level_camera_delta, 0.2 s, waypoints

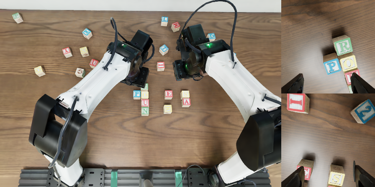R 175 676 317, -6 98 21, 98 2 21, 54. L -8 680 285, 11 99 12, 96 -7 -28, 53. Camera 787, 2 95 32, 100 -2 0

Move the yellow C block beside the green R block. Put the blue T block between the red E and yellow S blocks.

R489497538502487502499 L487494540506521502501
